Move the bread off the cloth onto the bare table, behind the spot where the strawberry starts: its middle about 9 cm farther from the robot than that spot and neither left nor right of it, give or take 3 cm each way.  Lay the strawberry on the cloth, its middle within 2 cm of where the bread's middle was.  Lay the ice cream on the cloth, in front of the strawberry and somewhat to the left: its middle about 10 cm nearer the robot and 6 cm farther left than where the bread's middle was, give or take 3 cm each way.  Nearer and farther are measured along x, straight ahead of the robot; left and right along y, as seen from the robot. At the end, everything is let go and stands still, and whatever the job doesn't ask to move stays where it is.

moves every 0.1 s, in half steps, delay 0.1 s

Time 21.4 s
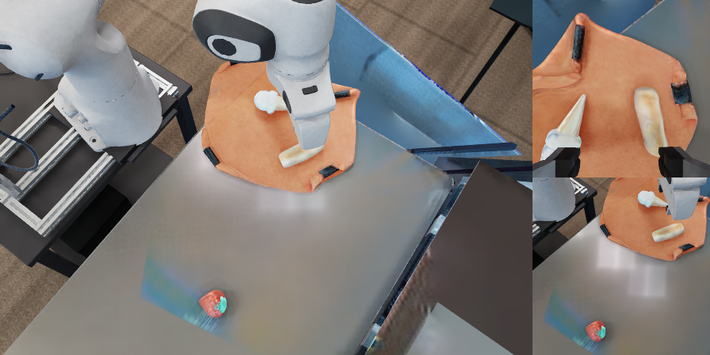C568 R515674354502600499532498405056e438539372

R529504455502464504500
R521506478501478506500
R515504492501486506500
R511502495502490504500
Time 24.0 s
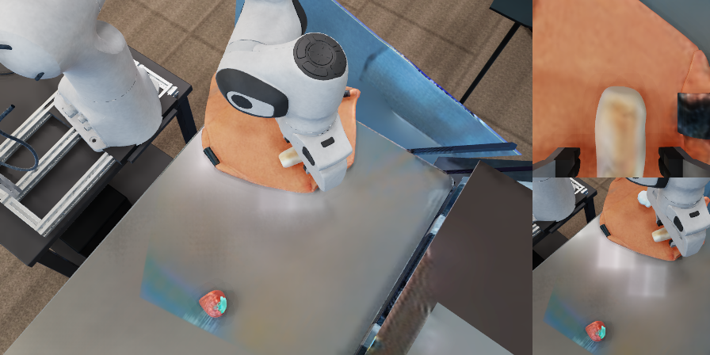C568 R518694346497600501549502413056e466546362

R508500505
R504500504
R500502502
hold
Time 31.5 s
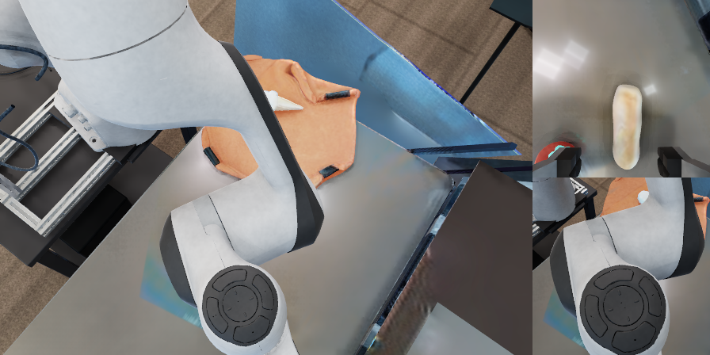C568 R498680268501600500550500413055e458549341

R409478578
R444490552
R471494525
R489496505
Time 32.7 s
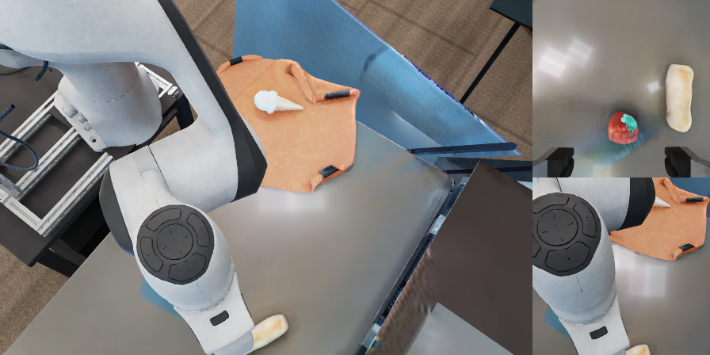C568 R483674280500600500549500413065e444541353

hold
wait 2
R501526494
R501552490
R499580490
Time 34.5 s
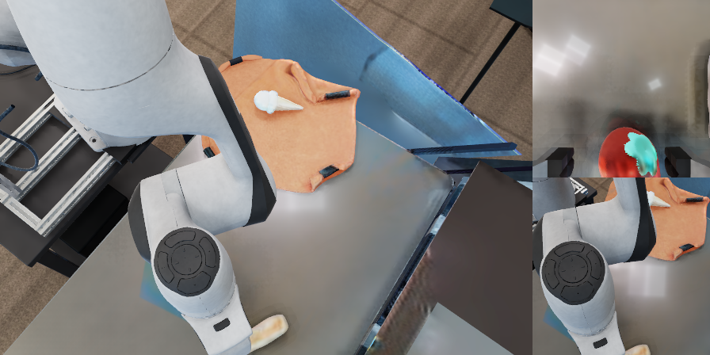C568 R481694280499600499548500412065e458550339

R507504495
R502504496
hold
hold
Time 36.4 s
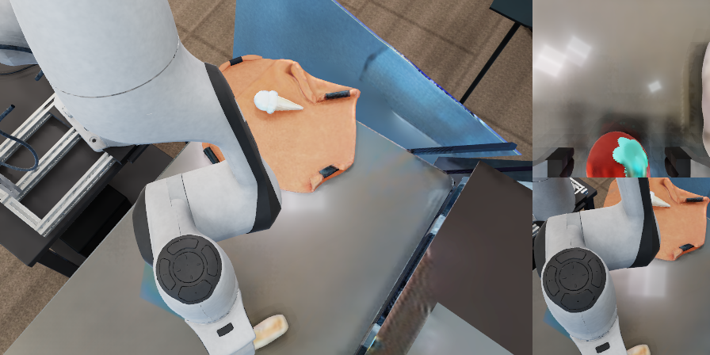C568 R483694279500600500549500413065e459550338

R498500502500500500460
R498500502500500500460
R498500502500502500460
R498500502500500500464
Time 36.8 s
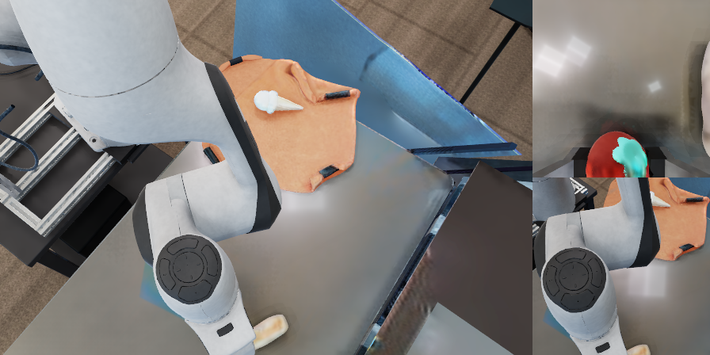C568 R483694279500600500549500413036e459550338

R498500502500500500465
R498500502500500500465
R500500502500500500465
R500474504
R501448506
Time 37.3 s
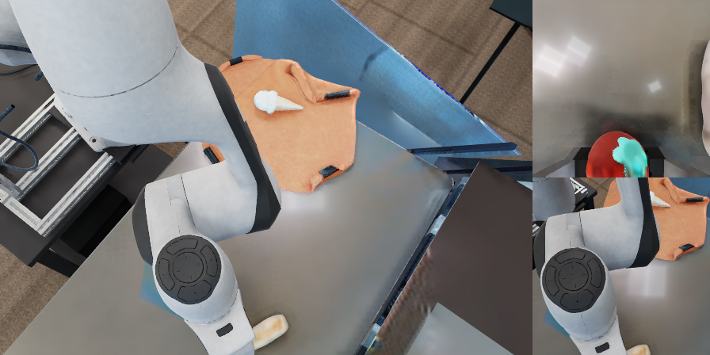C568 R483694279500600500549500413035e458550339

R520424540500504500490
R540406575500506500490
R565422620498510500490
R576442647498510500490
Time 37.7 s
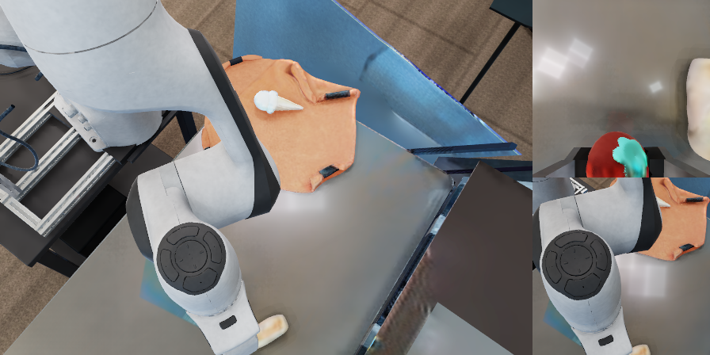C568 R484687281499600501548501412035e454546344

R579468662498512500490
R578484666498512500490
R579490662498512500490
R579492656496512500490
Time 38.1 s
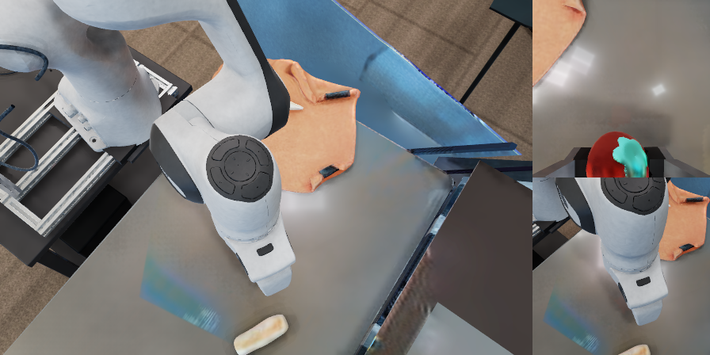C568 R496681303500600502544502410035e448541356

R580492650496512500490
R580494648496512498490
R577502637496512498490
R572512629496512498490
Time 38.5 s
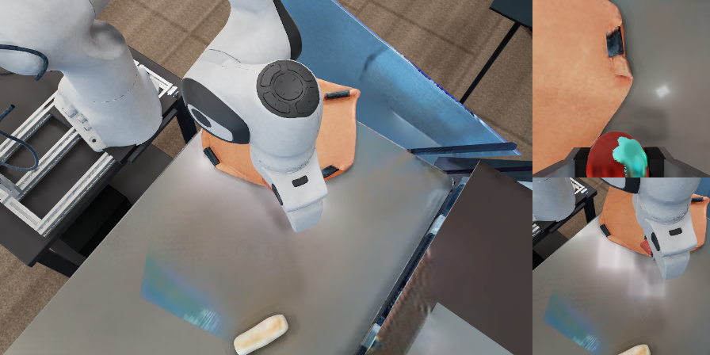C568 R508680326499600502539502408035e447540363

R561532605496512498490
R551554584496512496490
R537570550498508496490
R525580527498506498490
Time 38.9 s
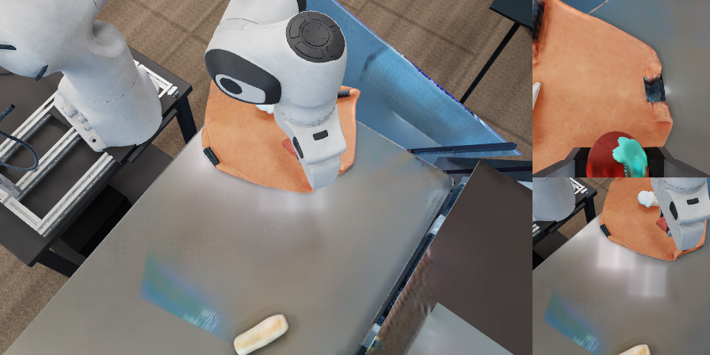C568 R516681343499600501535501406035e450540366

R521572510
R522558504
R524540501
R524526499
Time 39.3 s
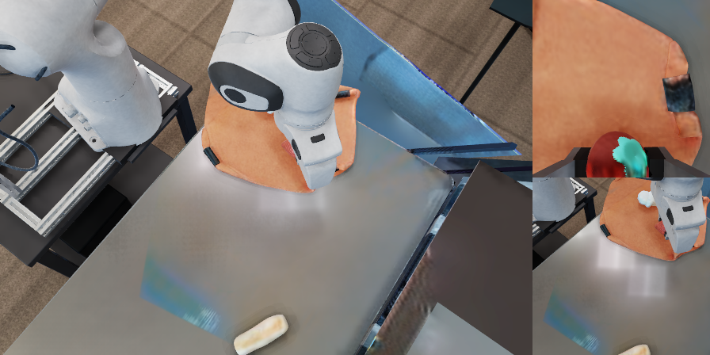C568 R517690347498600501533501406035e460544363

R524516501
R522512500
R522510502
R518510502
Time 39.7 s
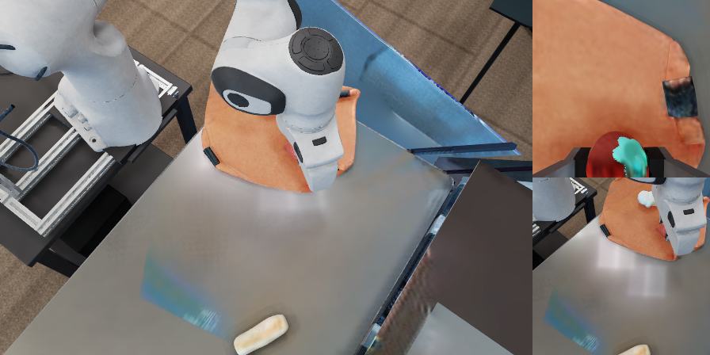C568 R518691346499600501533501406035e463545362

R512510501
R506508501
R502504498
hold
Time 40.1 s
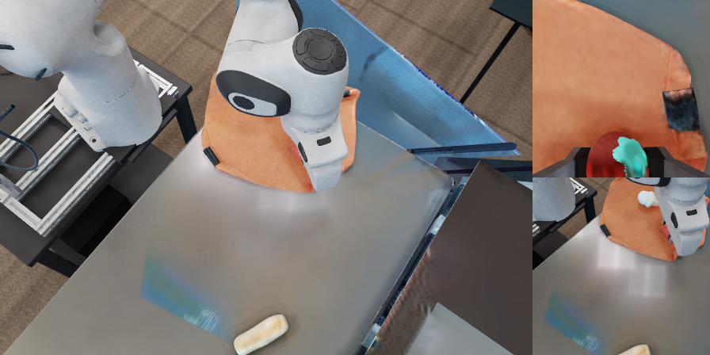C568 R520693347500600500533500405035e465546361

hold
R498496500
R498496502
R498496502
R498496500
R498496500
R498496500
R498496500
R498496500
R498496502
R496496502
R496498502
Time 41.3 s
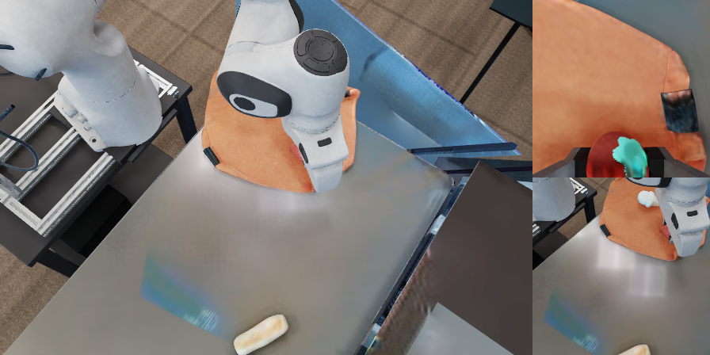C568 R520693346500600500532500405035e466546361

R496498502
R494500501
R494500501
R496500502
hold
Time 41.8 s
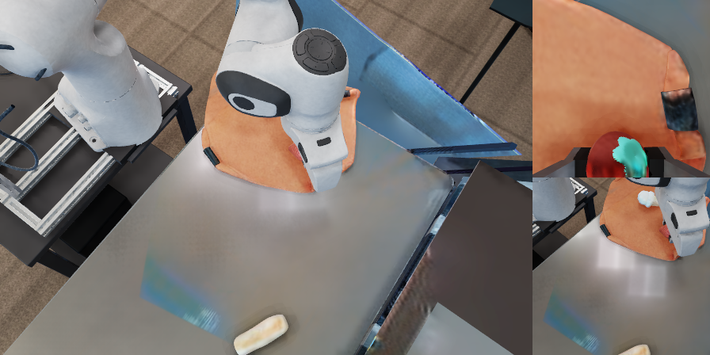C568 R520693346500600500532500405035e465546361

R500498500500500500522
R500498500500500500522
R500470500500500500521
R500442500
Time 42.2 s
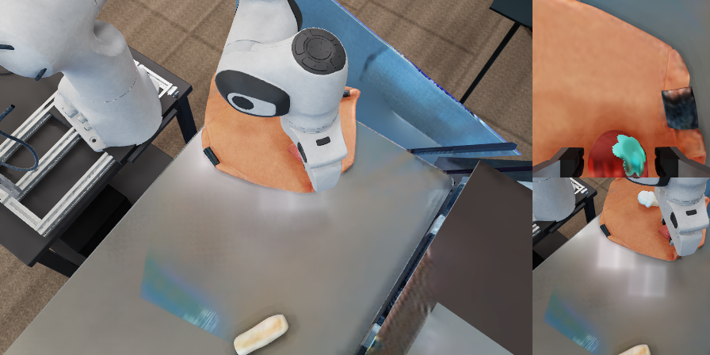C568 R520692346500600500532500405054e464545362

R500394500
R498356500
R494354499502500498523
R492368501502498498523
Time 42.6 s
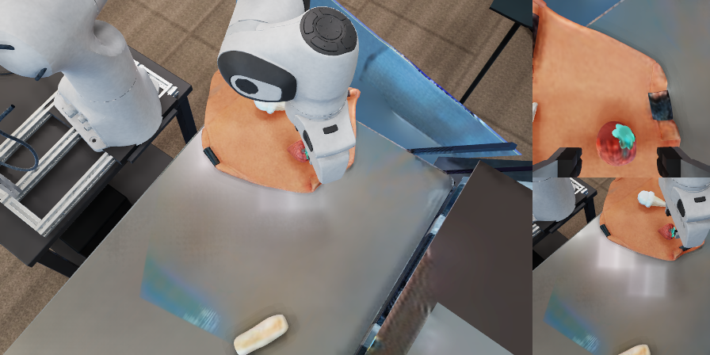C568 R521680346499600499532500405059e453541366

R488416503502498498514
R487458507
R489488507
R493502507
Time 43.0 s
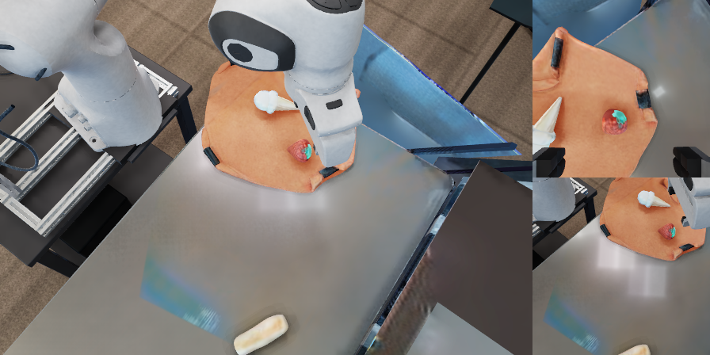C568 R520666346501600498532498405078e436539372

R497506506506498501500
R502504504506498501500
hold
hold
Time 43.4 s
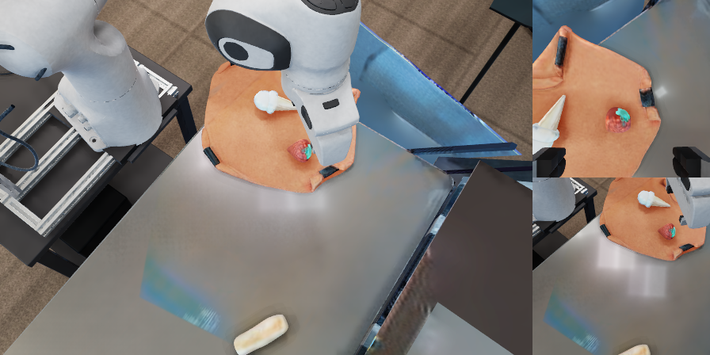C568 R519667347500600499533499405077e435539373

hold
hold
R504500498
R504500498
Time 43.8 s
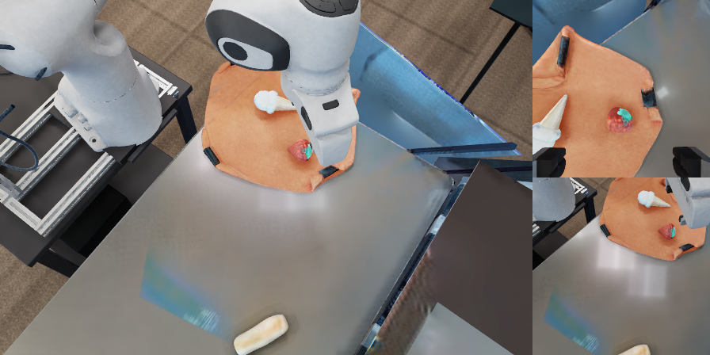C568 R519667347500600500533500406077e436539373

R504500498
R504500498
R504500498
hold
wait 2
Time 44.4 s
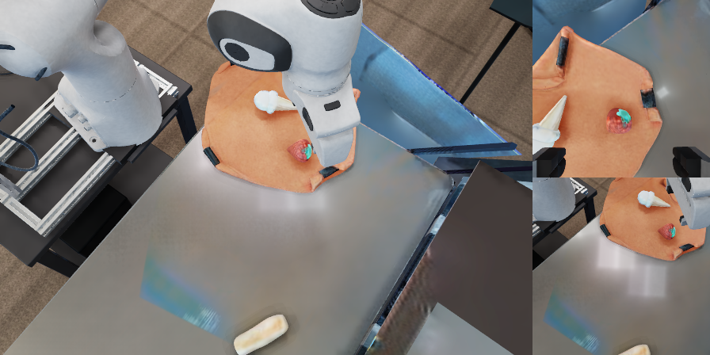C568 R520667346500600500533500406077e436539373

hold
hold
hold
hold
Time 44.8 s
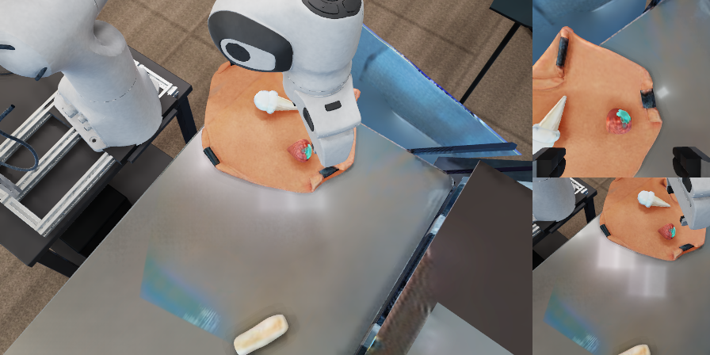C568 R520667346500600500533500406077e436539373

hold
hold
hold
hold
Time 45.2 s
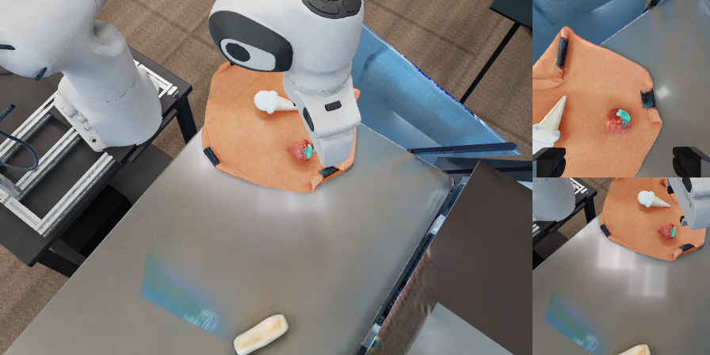C568 R520667346500600500533500406077e436539373

hold
hold
hold
hold
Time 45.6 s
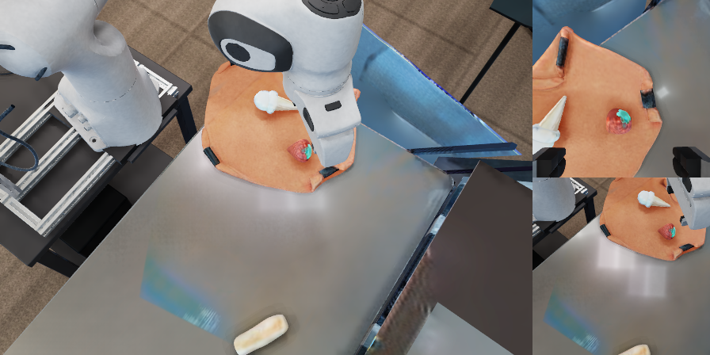C568 R520667346500600500533500406077e436539373

done
